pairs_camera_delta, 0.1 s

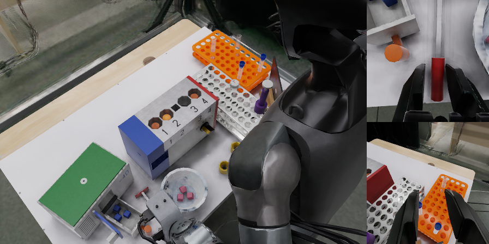R 224 -250 796, -88 -1 47, 30 -79 54, 30. L -37 247 743, -29 19 94, 79 -50 35, 24. Camera 773, 0 -55 -84

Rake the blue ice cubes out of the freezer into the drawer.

R: position x=+0 y=+0 z=+0 grip=+1 | L: position x=-7 y=-27 z=-40 rotation rx=+0.9 ry=-1.6 rz=-1.6 grip=+1
